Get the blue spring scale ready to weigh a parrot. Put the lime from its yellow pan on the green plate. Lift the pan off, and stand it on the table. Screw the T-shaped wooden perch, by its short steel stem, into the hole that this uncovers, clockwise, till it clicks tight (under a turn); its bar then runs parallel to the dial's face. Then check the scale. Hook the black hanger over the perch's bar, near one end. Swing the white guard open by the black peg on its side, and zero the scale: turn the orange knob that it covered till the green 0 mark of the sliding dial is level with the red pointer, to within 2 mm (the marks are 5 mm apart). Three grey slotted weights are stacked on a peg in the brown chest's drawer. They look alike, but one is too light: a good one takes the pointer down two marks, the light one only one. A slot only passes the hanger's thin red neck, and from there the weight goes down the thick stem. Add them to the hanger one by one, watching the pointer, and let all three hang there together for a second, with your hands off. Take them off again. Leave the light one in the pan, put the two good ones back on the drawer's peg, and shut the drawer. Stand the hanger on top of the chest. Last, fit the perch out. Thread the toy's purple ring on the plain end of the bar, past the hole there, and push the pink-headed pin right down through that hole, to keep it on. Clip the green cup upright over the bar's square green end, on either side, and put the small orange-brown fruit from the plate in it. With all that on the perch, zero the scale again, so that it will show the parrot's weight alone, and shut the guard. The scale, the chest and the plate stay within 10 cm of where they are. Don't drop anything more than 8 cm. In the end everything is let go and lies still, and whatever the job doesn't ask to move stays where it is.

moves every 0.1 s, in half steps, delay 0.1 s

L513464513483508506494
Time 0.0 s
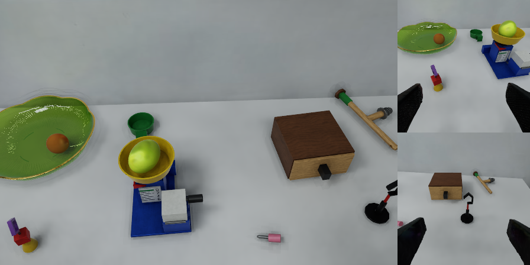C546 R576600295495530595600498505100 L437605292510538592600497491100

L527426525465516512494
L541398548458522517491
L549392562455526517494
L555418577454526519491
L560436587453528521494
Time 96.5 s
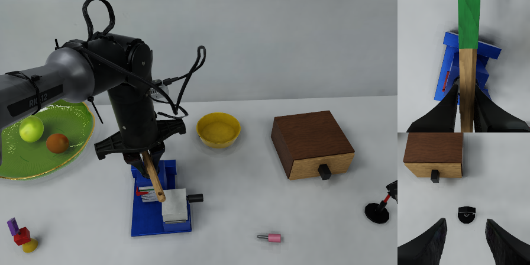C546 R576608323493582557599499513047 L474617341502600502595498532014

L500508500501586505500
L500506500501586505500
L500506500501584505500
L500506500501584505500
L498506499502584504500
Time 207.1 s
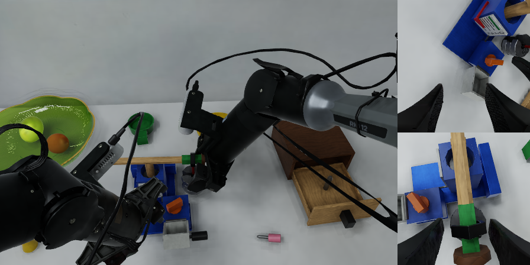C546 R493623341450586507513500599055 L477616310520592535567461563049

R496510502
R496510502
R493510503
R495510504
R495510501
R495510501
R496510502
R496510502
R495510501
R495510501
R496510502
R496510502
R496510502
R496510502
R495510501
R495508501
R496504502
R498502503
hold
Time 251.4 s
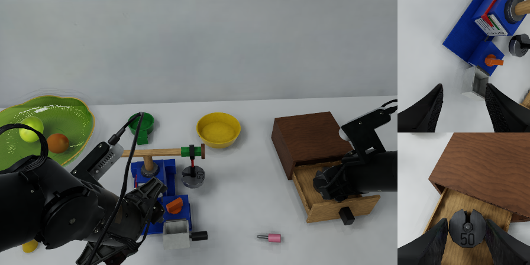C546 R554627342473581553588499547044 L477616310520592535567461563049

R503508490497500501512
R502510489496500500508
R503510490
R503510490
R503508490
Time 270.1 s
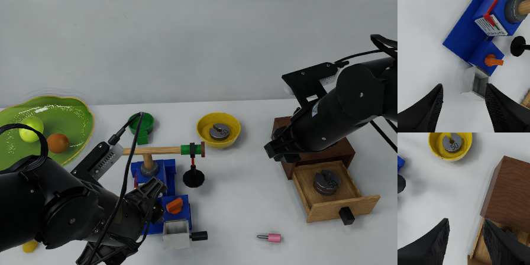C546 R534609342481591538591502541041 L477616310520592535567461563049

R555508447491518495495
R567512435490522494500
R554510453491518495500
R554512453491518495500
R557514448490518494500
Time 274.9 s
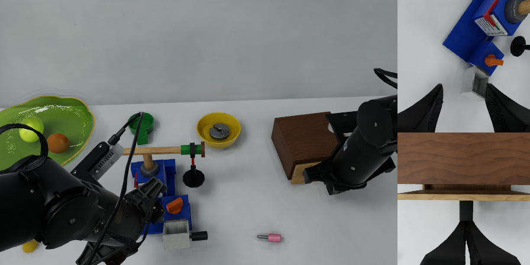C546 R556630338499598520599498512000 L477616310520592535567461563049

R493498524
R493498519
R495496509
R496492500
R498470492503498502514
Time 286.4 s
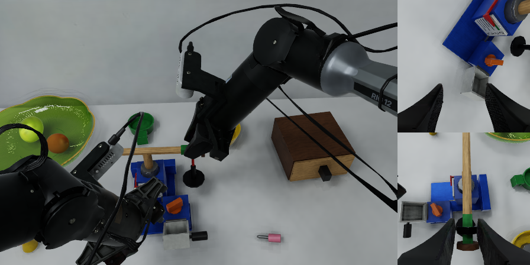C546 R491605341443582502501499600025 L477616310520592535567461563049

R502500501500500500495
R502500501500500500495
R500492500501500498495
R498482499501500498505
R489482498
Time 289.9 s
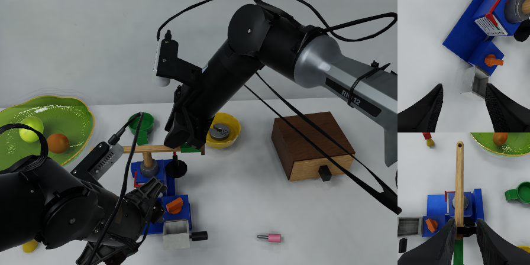C546 R483601344443582502500497600025 L477616310520592535567461563049

R510498522
R509498524503504502500
R508498526
R509498524
R508498518
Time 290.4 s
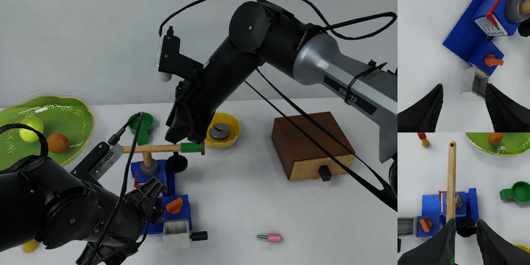C546 R483601347443582504501496600025 L477616310520592535567461563049

R507498511
R507498509
R508498507
R508498507
R508498507
R508498507
R508498507
R508498507
R508498507
R508498507
R508498507
R506498506
R506498506
R506498506
R506498506
R506498506
R504498505
R504500505
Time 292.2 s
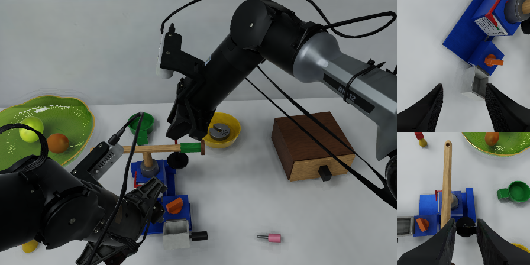C546 R484601348443582504501496600025 L477616310520592535567461563049

R504500505
R504500505
R504500505
R504498505
R504498505
R502500504
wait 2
R523480516505506503500 L471486502513514505500
R543464530509510505500 L443472501527528514500
R576456536503522502500 L423460501537540520500
R597452537501530498500 L416458504540542523500
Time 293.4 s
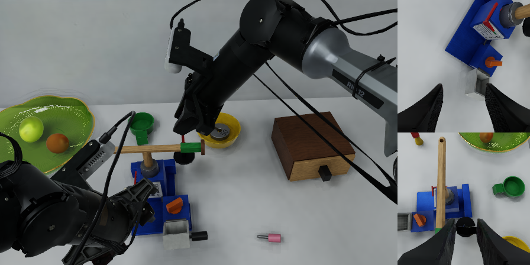C546 R488599351443582507505495600025 L472613310521589540573459555049

R618462528497544498500 L416462501541542529500
R630472519495556497500 L418468500542540532500
R638482519496564500500 L420478497541534533500
R640486523500566500500 L421486495541532536500
R640494527502566501500 L422494494539526540500
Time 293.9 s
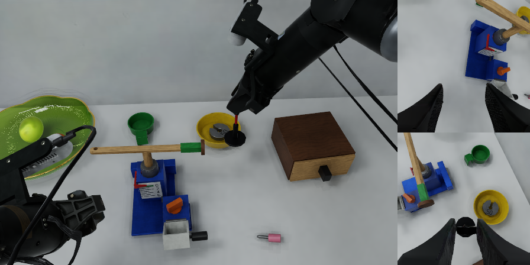C546 R513593357449583523538498593025 L454607310517580558591465521049

R640500527502566501500 L423500492540524542500
R641508528502564501500 L419510491539516544500
R640514530503564502500 L412518492538512550500
R616520524503552502500 L416532492531498542500
R588522520504542500500 L422542494526488531500
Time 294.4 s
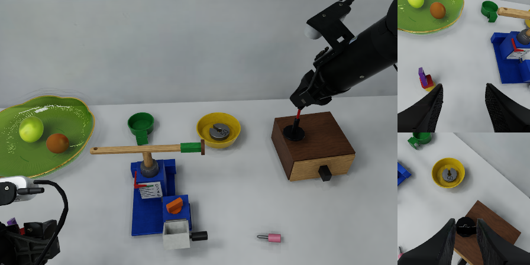C546 R542595362464584542574498567025 L437610307504567574599489504049

R549522511504524500500 L454534503520486514500
R523510504504510500500 L469524505513482510500
R508500502 L478514506505482508500
R503504502 L468528502500472507500
R502504501 L469538500497466505500
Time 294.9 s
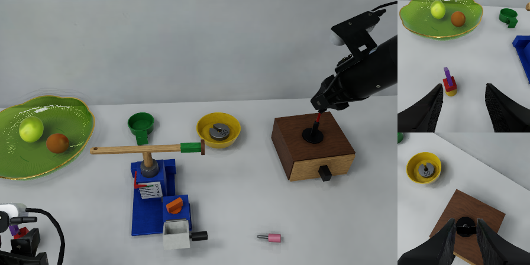C546 R550599364470583547583498556025 L429615308492558581599498511049

L473540503496462502500
L475536506499462502500
L477534507499462502500
R501502498503500499518 L486518508502472501500
R501502498503500499518 L491504507503484499500
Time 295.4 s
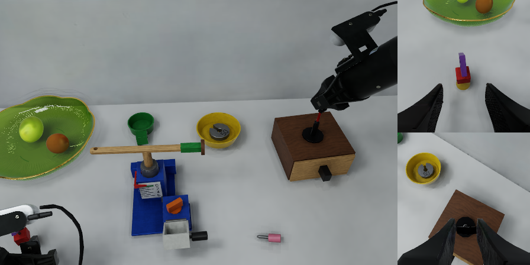C546 R550599364470583548583497556027 L426624308473561574595502532049

R501502498500500500512 L493498503503492499500
L496498502
R497496501
R499496502
R506468485499502502500
R516442470
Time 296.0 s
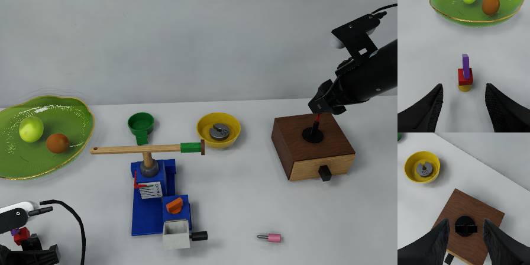C546 R550600364471583548583497556040 L425624309470561574593501537049

R505446456489520514500
R494462452480534523500
R477494449468554534500
R466520443457564542500
R458534438451572543500
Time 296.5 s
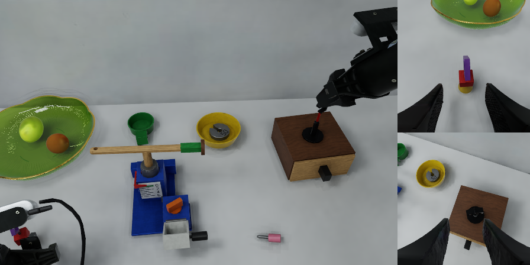C546 R551593357469583545592515537040 L425624309470560574593501538049

R455536438448574544500
R456532437449576542500
R459532436449576539500
R460530434448576537500
R460530434449578535500
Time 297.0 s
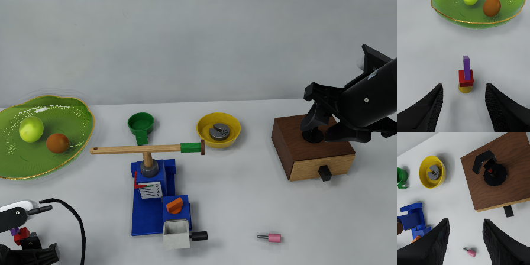C546 R544601345466588533587543477040 L425624309470560574593501537049

R462530431448578532500
R463530429447580531500
R465530430446580528496
R467530430447582527500
R471528427447582522500
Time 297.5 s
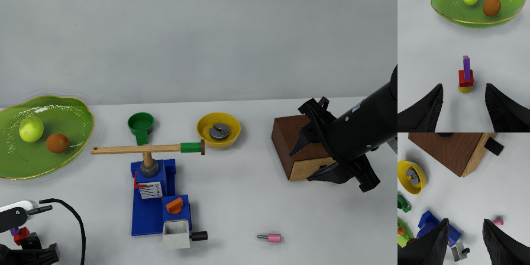C546 R538608332463591522549539422039 L425624309470560574593501537049

R474528426446582521500
R476532427446584517500
R476536427445584514500
R482568445459564510500
R485598463473544507500
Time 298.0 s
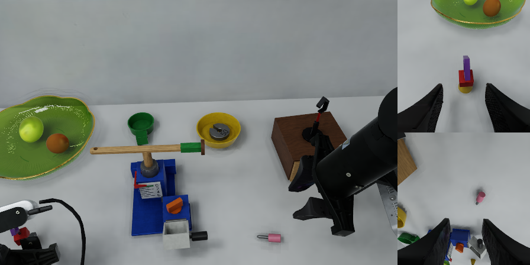C546 R534616319463592510493508401038 L425624309470560574593501537049

R491578480486522503500
R493544491492510502500
R495514497
R494506494
R495506492
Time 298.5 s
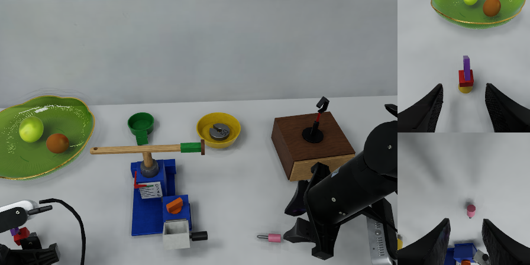C546 R533626316462592510478501402038 L425624309470560574593501537049

R496506491
R496506491
R496506491
R488520493496498502495 L496508511500496500495
R480532495497498505495 L493516519500492500495
R477536496499498506492 L492516525500492500492
R480526498500498504494 L495508520503496499493
R485522498499498502494 L496508519502498501493
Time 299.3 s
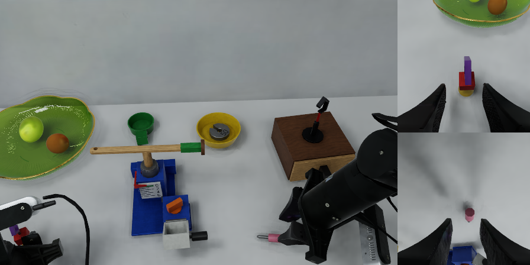C546 R531629316459591509478500402032 L424626311467561572591501541041

R486520496 L495508516
R489522496 L494508518
R490518497 L496504514
R491516495 L495506513
R491516495 L495506513
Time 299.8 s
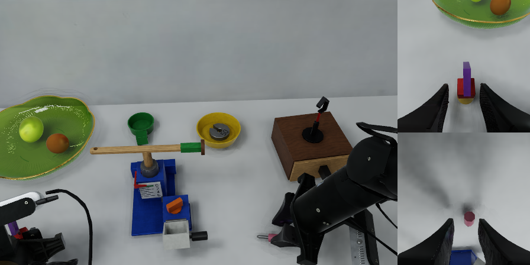C546 R529633316459591509479500402029 L423628314465561571590501543036

R491518495 L494508515
R491516495 L497504512
R494512494 L499502509
R497508493 L500500504
R497506493
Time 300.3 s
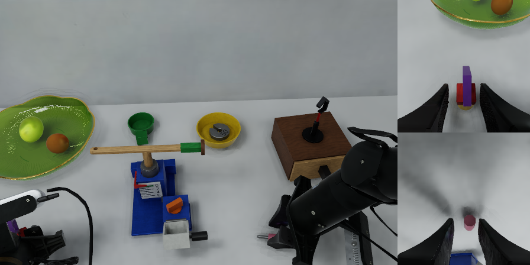C546 R528635316459591509479500402029 L422630316466561571590501543036

R497506493
R497506493
R497506493
R497504493
R497504493
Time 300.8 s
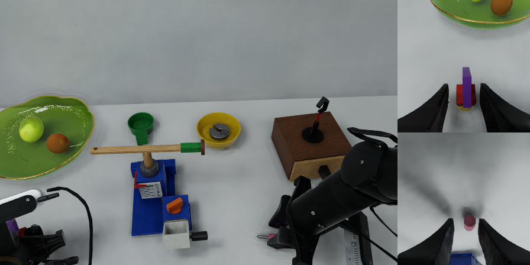C546 R528635316459591509479500402029 L422630316466561572591501542036

R499504495
R499504495
R500504496
R500504496
R500504496
R498502496
R499504497
R499504497
R499502497499500502495 L500500500500500500495
R499502497499500502495 L500500500500500500495
R499502497500500500490 L500500500500500500490
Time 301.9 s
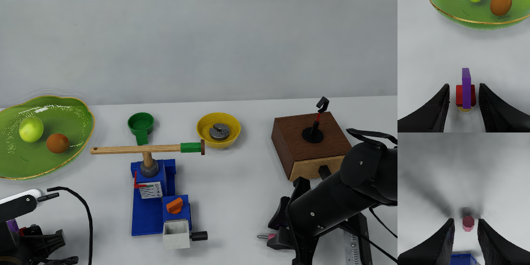C546 R528635316459591509479500402027 L422630316466561572591501542033

R501502498500500500490 L500500500500500500490
R501502498498500499490 L500500500500500500490
R499502497498500499491 L500500500500500500490
R499502497498500499492 L500500500500500500490
R501502498500500500494 L500500500500500500495
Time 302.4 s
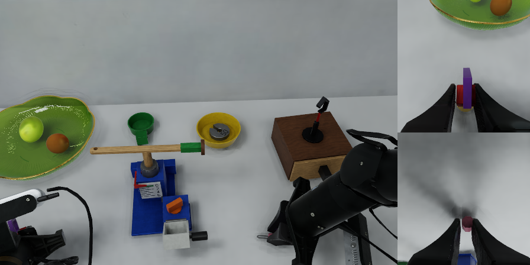C546 R528635316458590509479500402013 L422630316466561572591501542020

R501502498500500500494 L500500500500500500495
R499502497498500499495 L500500500500500500495
R500502496498500499495 L500500500500500500505
R500462496498500499505 L501472503
R500422496 L503446507
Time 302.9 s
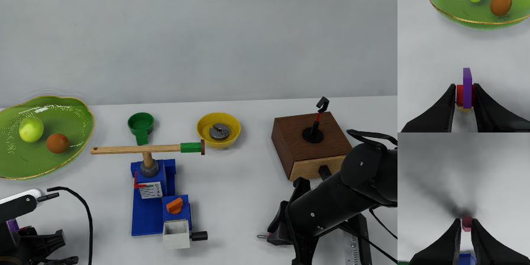C546 R528635316458590509479500402012 L422629317466560572591501542020

R499388497 L518436525498510499500
R501376498500498500500 L529442541496518500500
R500392504507484500500 L549460566496532500500
R497410510514470499500 L563474586496544500500
R486436520528446500500 L573482597498550499500
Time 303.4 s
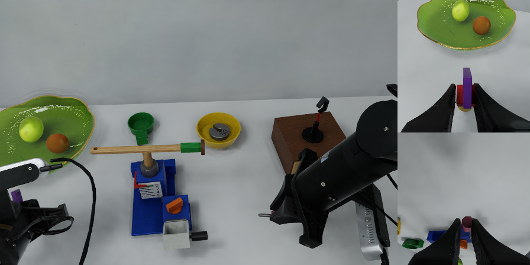C546 R526616316457590509483501402012 L427619325474560575595501532020

R479450527538428502500 L578486600498554499500
R474462531547416503500 L580492580500544500500
R472470535549414504500 L580496561500534500500
R471476534549416504500 L574500532500518500500
R470476535552416503500 L571502514498510499500
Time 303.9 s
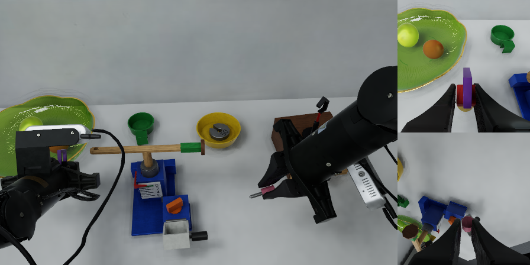C546 R521608322451587510531528409012 L441616342497560580600501504020

R470474535554418504500 L546500504
R470472535556418503500 L521498503
R471472537558420504500 L508496502
R471472537561422503500 L505496503
R471472537562422502500 L505496503
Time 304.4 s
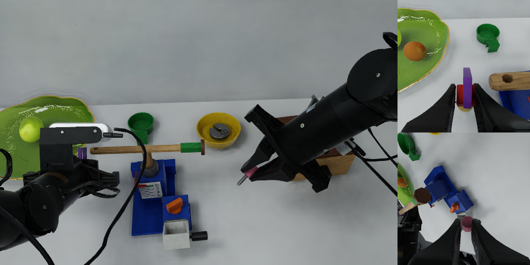C546 R515604329443582511571555456012 L447617343499561579600501500020

R471470537563424503500 L505496503
R473470538566426502500 L505496503
R473470538568426503500 L505496503
R475468539569428501500 L505496503
R476468537571430502500 L506496501
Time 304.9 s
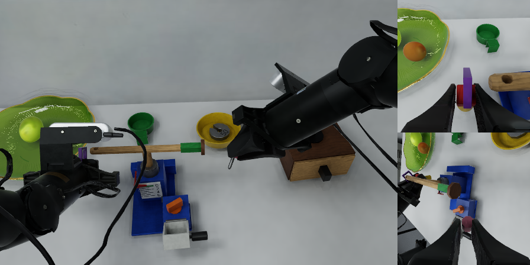C546 R509600336436575514576561523012 L447617343499561579600501500020

R476468537572432501500 L503496502
R477468535574432500500 L503496502
R479466536576434501500 L503496502
R479466536577436499500 L503496502
R479464536579438500500 L503496502
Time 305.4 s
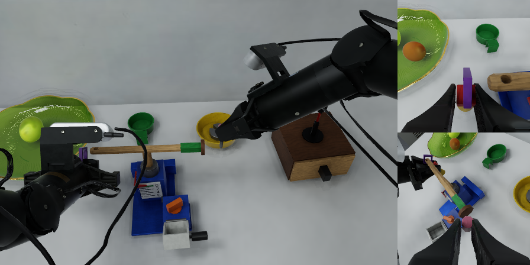C546 R504596343429568517551534579012 L448617343499561579600501500020

R480464534579440500500 L503496502
R486472524554458499500 L503496502
R494480515530478501500 L503496502
R497486505511492502500 L504498500
R499488502 L504498500
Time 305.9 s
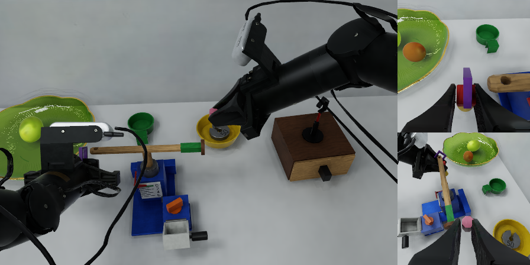C546 R501592347424562519524499597012 L448617343499561580600501500020

R501490503
R501488503
R501490503
R501490503
R501490503
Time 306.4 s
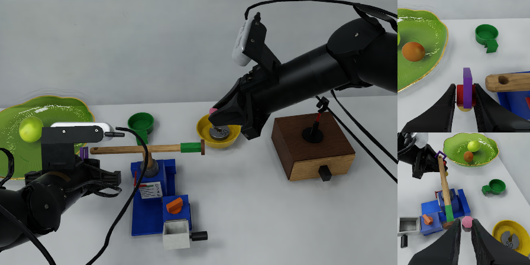C546 R501592347424562519523498597012 L448617343499561579600501500020

R499490502
R499490502
R499490502
R499490502
R500490500
R500492500
R500492500
R499490502
R500492500
R500492500
R500492500
R500492500
R500492500
R499492502
R499492502
R499494502
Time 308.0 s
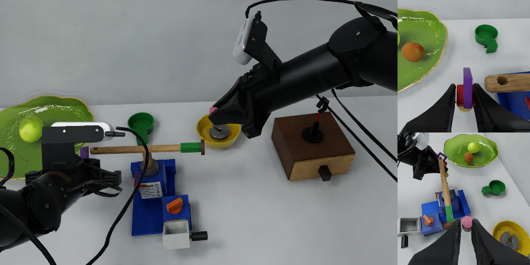C546 R501592347423561519523498597012 L448617343499561580600501500020

hold
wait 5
L504494498498500496500
L508488495497498493500
L513488494495498492500
L516492493496498495500
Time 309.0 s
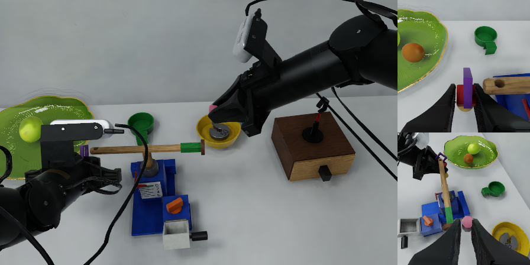C546 R501591348423561519523498597012 L449616343500561579600499501020

L510496494
L508500495
L504500498
L504500498
hold
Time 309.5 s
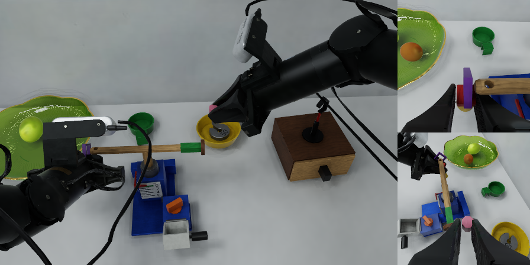C546 R501591348423561519523498597012 L450615343499561579600498502020

L502502497
L502502497
hold
hold
hold
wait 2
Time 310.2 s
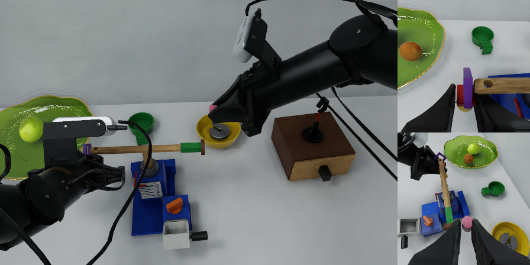C546 R501591348423561519523498597012 L450615342500562579600498502020

hold
hold
L504500500
L510500499
L516500500
L518500501
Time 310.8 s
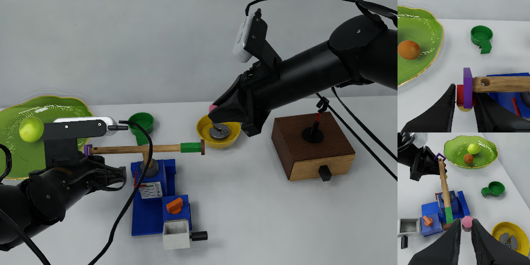C546 R501591348423561519523498597012 L451615342500562578600497502020

L517498503
L516500505
L510500506
L510502506
L511502504
